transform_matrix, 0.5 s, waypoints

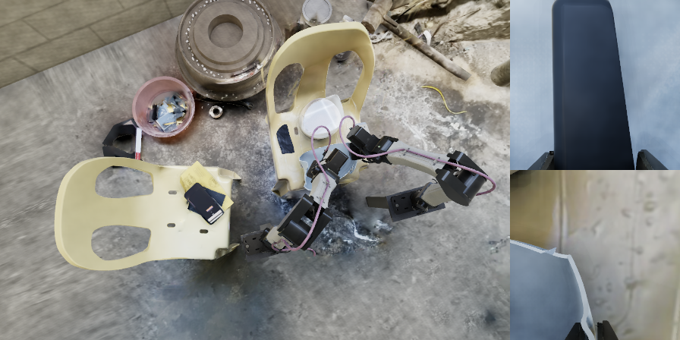R 248 -123 98, 18 3 -98, -8 -100 -5, 5. L 194 30 87, 9 -16 -98, -68 -73 6, 37. Camera 171 303 1388, 8 -2 -100, -26 -97 0
right matrix: 0.981 -0.080 0.178 0.248 -0.087 -0.996 0.033 -0.123 0.175 -0.048 -0.983 0.098; gripper: 0.005
left matrix: 0.726 -0.682 0.094 0.194 -0.664 -0.730 -0.162 0.030 0.179 0.055 -0.982 0.087; gripper: 0.037

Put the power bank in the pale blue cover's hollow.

right gripper: 0.000
left matrix: 0.726 -0.666 0.171 0.212 -0.646 -0.746 -0.161 0.032 0.235 0.006 -0.972 0.095; gripper: 0.020
